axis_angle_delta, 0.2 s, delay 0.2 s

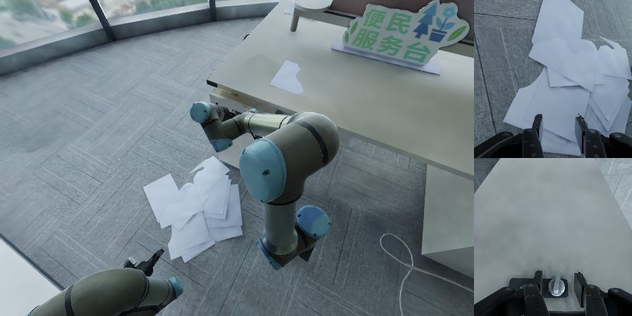R 538 -574 609, 7 -71 -70, 99 11 -1, 40. L 511 120 235, 21 -57 -79, -19 -82 54, 40. Camera 114 -1 1365, 30 -43 -85, -83 -56 0

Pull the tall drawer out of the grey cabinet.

right position: 0.0 -0.1 -0.3; rotation: 0.34 -0.87 0.37 0.1; gripper: 0.0
left position: 0.0 0.0 0.0; gripper: 4.0
